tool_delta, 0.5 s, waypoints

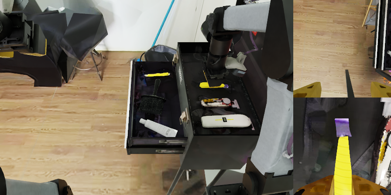R 232 508 471, 9 99 -5, 6 -6 -100, 15. L -259 257 331, -4 90 44, 100 0 8, 52. Camera 563, 0 78 62, 100 0 0

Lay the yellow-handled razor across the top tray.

R506497525505510506494 L500500500500500500501
